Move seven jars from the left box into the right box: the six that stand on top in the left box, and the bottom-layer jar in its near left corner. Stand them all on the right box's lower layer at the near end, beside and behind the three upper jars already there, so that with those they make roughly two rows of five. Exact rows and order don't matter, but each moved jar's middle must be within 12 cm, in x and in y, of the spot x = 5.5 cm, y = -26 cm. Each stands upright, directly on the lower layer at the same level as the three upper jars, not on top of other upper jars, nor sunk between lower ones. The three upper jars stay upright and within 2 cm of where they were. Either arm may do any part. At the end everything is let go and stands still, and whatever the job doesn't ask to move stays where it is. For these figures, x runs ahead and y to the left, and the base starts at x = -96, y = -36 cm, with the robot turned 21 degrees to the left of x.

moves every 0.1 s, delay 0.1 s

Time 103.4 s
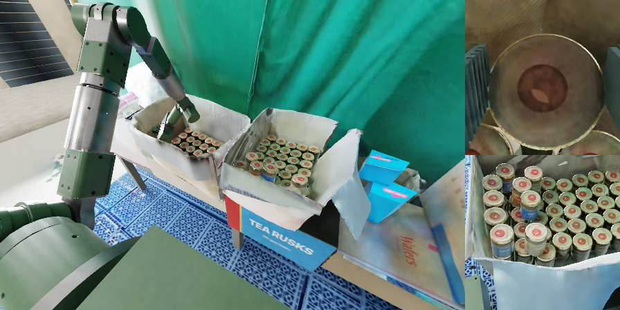C539 R586522301440555558569500572086e666507189 L399609409433574506489483598048e446495349 E529540

L529466487501504500490
L529474489501508500490
L524480491500514500490
L518484494500518500490
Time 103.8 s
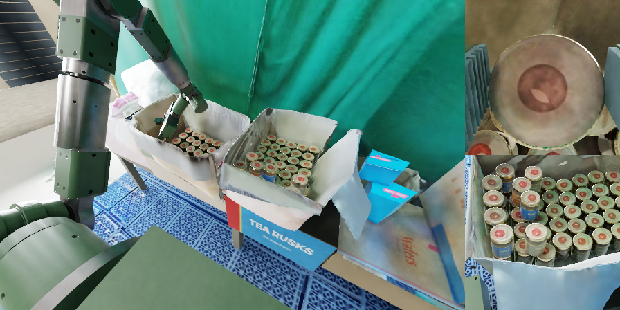C539 R586522301440555558569500572086e666507189 L410597404434574510494482598048e450486338 E529540

L516486494500518500490
L516486494500518500490
L516486494500518500490
L517485494500518500490
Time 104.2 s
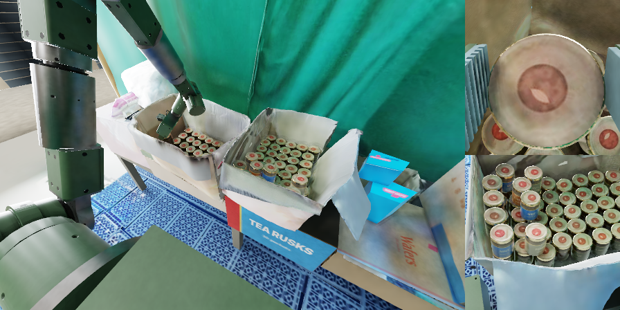C539 R586522301440555558569500572086e666507189 L418591401439574529525483595048e451476324 E529540

L517485494500519500490
L516486494500519500490
L516486494500518500490
L517486494501518500490
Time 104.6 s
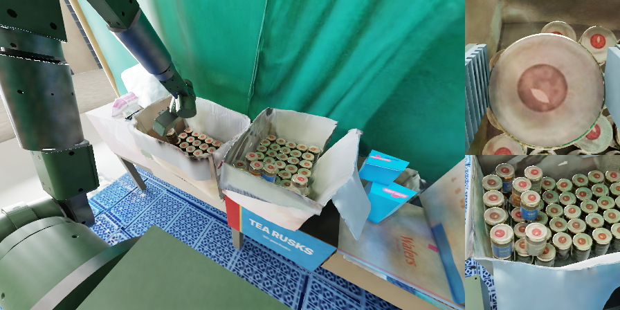C539 R586522301440555558569500572086e666507189 L425585399449574543548483586048e450470313 E529540

L517485494501518500490
L516485494500518501490e484487476
L516486494500518501490e482488478
L516486493500519500490
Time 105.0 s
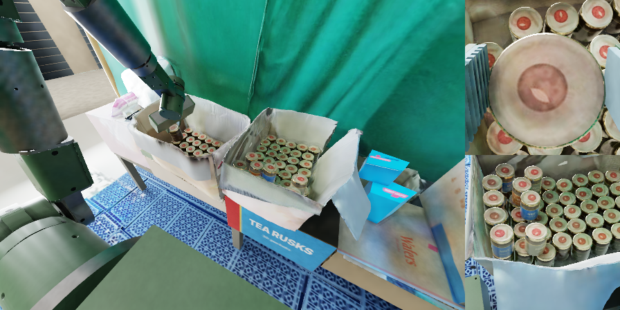C539 R586522301440555558569500572086e666507189 L432580396462574556570484569048e446464302 E529540

L517486494500518500490
L517486494500518500490
L516486493500518500490
L516486493501518500490
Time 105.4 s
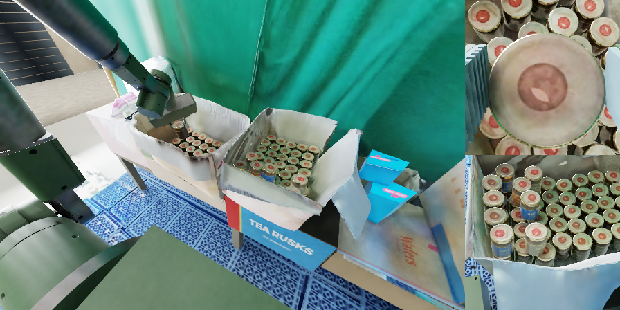C539 R586522301440555558569500572086e666507189 L441574393481574565589485543048e436460292 E529540

L517486493501518500490
L516486493500518500490
L517486493500518500490
L517486493500518499490
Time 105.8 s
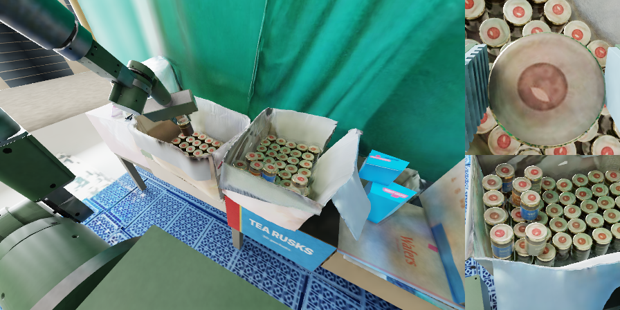C539 R586522301440555558569500572086e666507189 L448568390499574568598486516048e424457286 E529540

L517487493500518499490
L517487493500518499490
L517486492500518499490
L517486492500517499490
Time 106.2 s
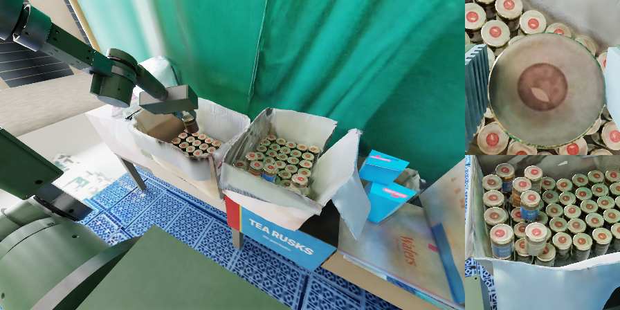C539 R586522301440555558569500572086e666507189 L455564388516574565599487491048e407457286 E529540

L517487491500518499490
L517487491500518499490
L517487491499517499490
L517488490499518499490
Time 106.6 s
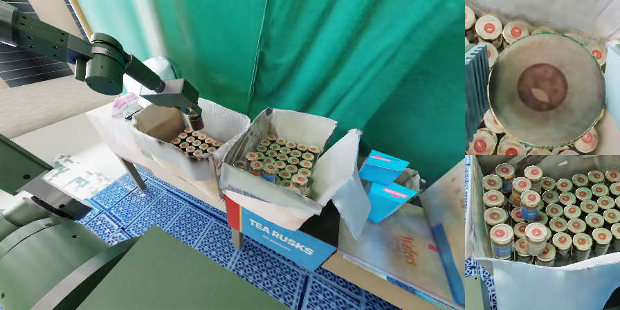C539 R586522301440555558569500572086e666507189 L463557384535574557591487460048e378467297 E529540

L516489489500518499490
L516488489500518499490
L516488489499518499490
L516489489499517499490
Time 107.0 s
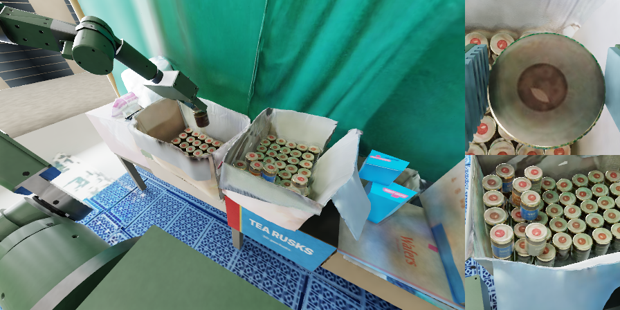C539 R586522301440555558569500572086e666507189 L470552379550574545576488436048e362480309 E529540

L515489489500517500490
L515489489500518500490
L509494493499510499490
L502499498
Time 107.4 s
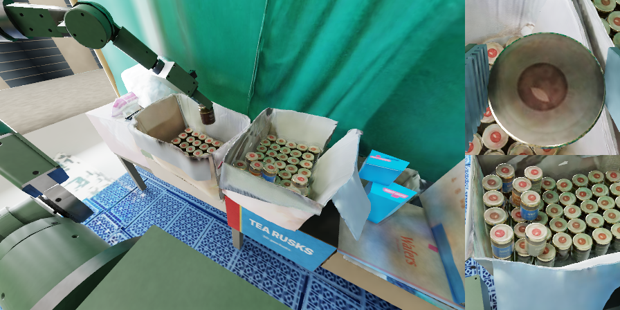C539 R586522301440555558569500572086e666507189 L476547375559574531557488419048e357490319 E529540

hold
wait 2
L502500501500501501490e503498502
L508500501502504503490e511495507
L517500500503509506490e520492513
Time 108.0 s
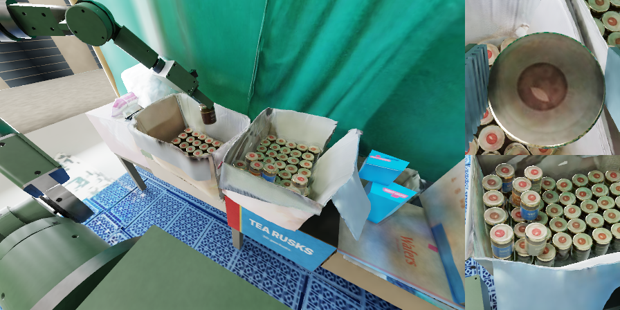C539 R586522301440555558569500572086e666507189 L478547375560574530556488418048e358491322 E529540

L527502498503514508490e530491520
L537505493503518508490e538492526
L547508485503522508490e545495531
L555510475501525507490e551501536
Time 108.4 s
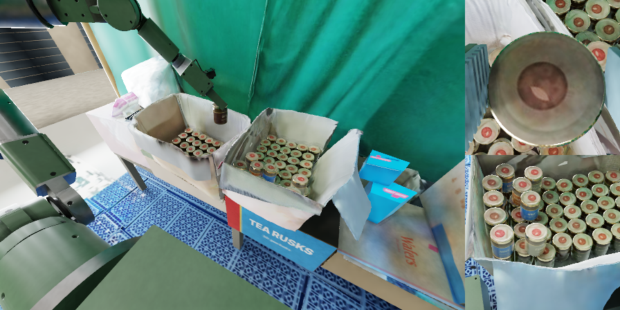C539 R586522301440555558569500572086e666507189 L488547374557579522539498408048e368487329 E529540

L559513465499528505490e555508539
L560514456497531502490e556515539
L557512450494531499490e555522538
L551510447492528497490e552527534
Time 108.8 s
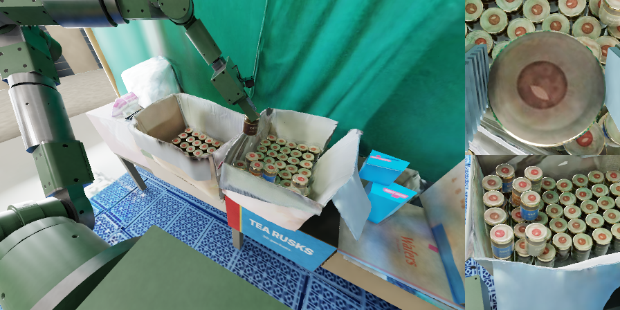C539 R586522301440555558569500572086e666507189 L517551357557582494490499400048e394492347 E529540

L543505449492525496490e546529529
L532502456492522495490e538528523
L523500467493516495490e528523516
L513500480496509497490e516514509
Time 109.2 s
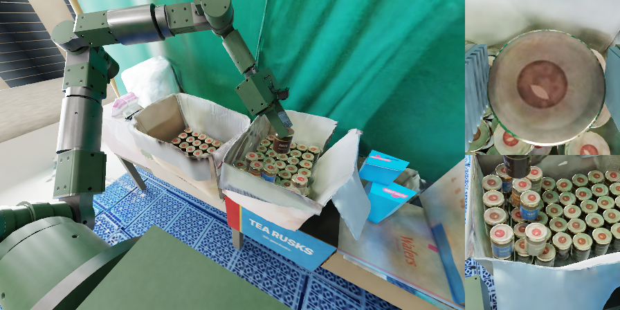C539 R586522301440555558569500572086e666507189 L534553337554576465455491411048e411502358 E529540

L504501493498503499490e506505503
hold
hold
hold
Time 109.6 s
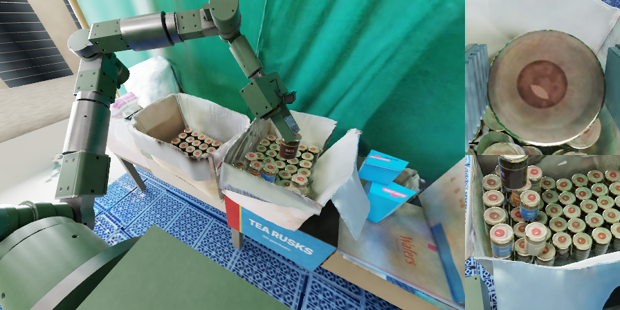C539 R586522301440555558569500572086e666507189 L536553333553574459451488414048e415507361 E529540

hold
L501520503e501509505
L502565505501499501490e502533518
L500594501e502552525
L497575495499501500490e500544519
L498531496e499519507
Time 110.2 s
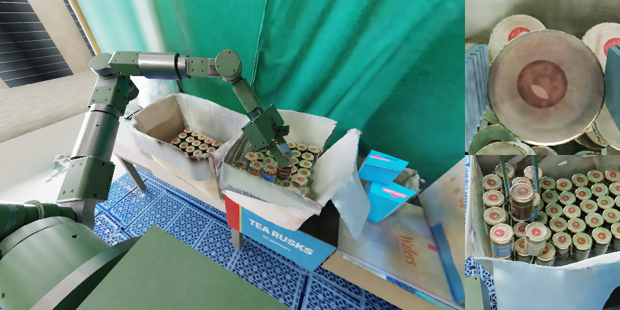C539 R586522301440555558569500572086e666507189 L537580334553575460451490414048e415518367 E529540

L500504499
hold
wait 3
L501510502e502505502
L504527504e505514505
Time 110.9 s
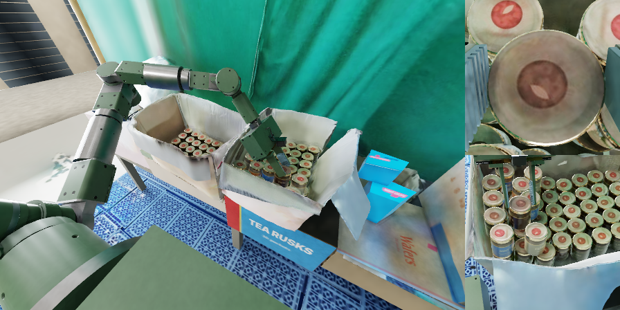C539 R586522301440555558569500572086e666507189 L536585333553574459450489414048e415523369 E529540

L504529503e506516505
L501515501e503508503
L500503500
hold
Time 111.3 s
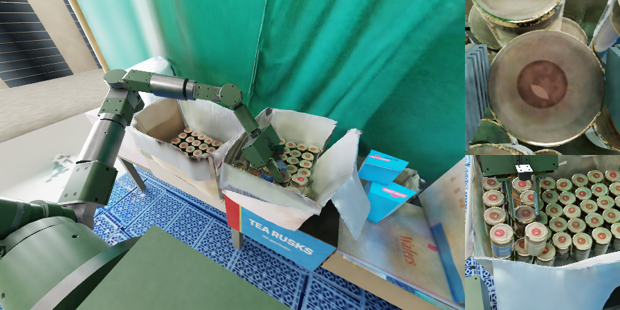C539 R586522301440555558569500572086e666507189 L537594335553574460451489414048e416527370 E529540

hold
hold
L500499500500500500514
L500499500500500500509
L499491502
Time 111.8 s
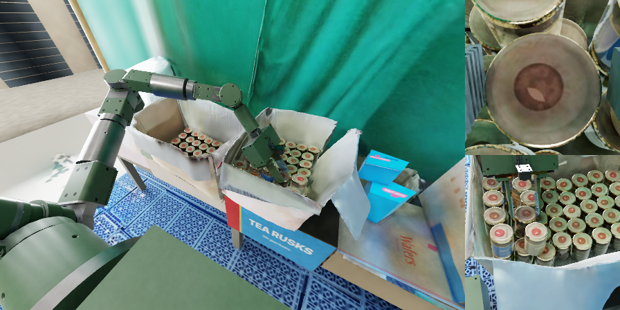C539 R586522301440555558569500572086e666507189 L537594335553574460451489414056e416527370 E529540

L497482503
L495472504
L494466506
L493458506
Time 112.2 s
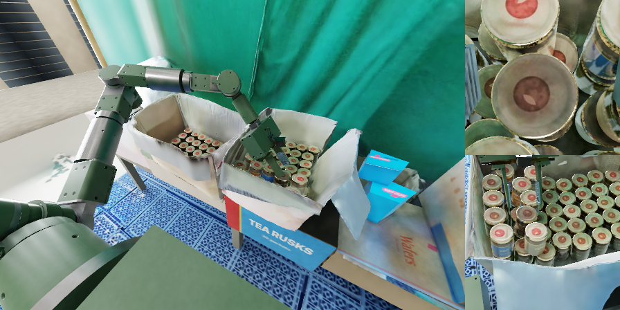C539 R586522301440555558569500572086e666507189 L536584336554574459450489414058e415524369 E529540

L493453506
L493451506
L493451506
L493453505
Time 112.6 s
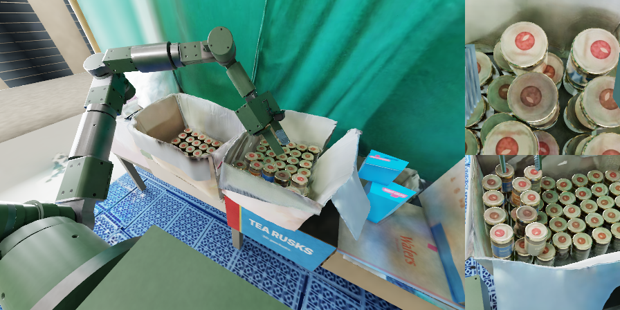C539 R586522301440555558569500572086e666507189 L534567338554574459450489414058e412517367 E529540

L494456505
L497476503
L499495500e500502501
Le501504502
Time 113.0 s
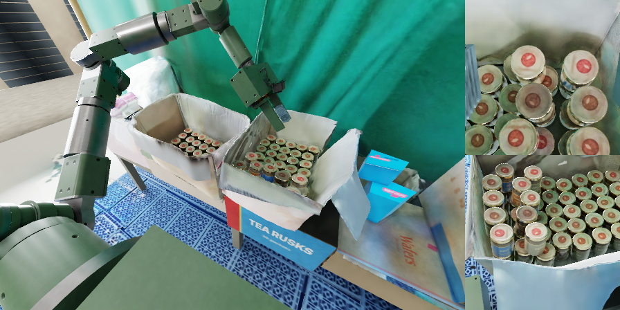C539 R586522301440555558569500572086e666507189 L531549341555574460451490414058e410511364 E529540

hold
hold
hold
hold
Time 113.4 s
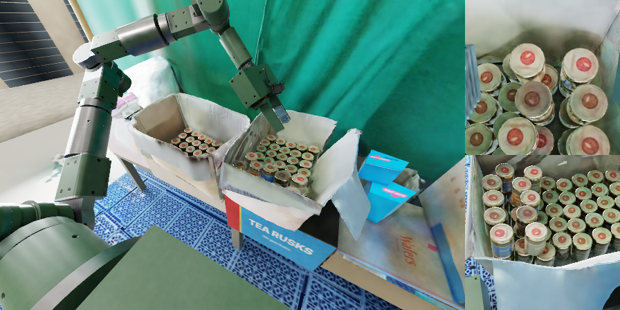C539 R586522301440555558569500572086e666507189 L531550341554574460450490414058e410512364 E529540

hold
hold
hold
hold
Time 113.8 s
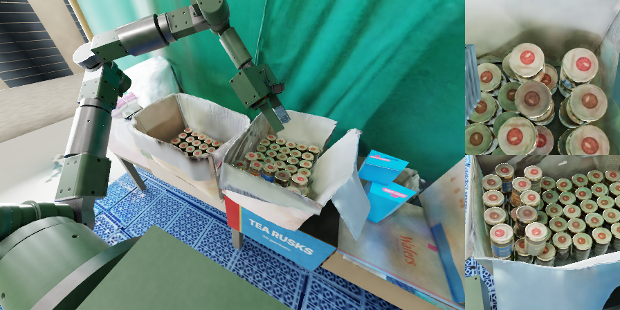C539 R586522301440555558569500572086e666507189 L531550341554574460450490414058e410512364 E529540

hold
hold
hold
hold
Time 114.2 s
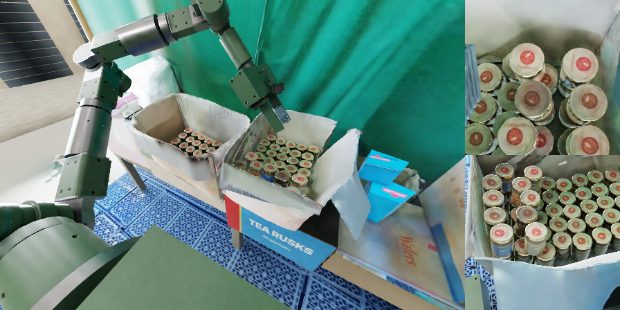C539 R586522301440555558569500572086e666507189 L531550341554574460450490414058e410512364 E529540

hold
hold
hold
hold
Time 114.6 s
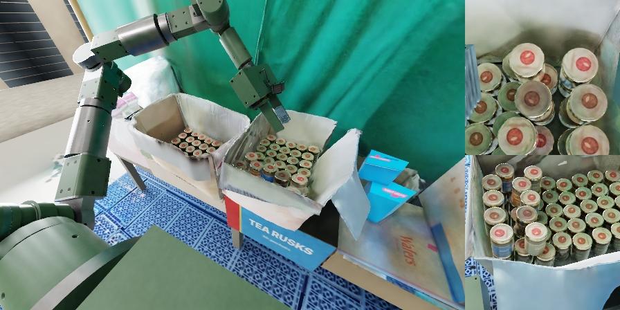C539 R586522301440555558569500572086e666507189 L531550341554574460450490414058e410512364 E529540

done
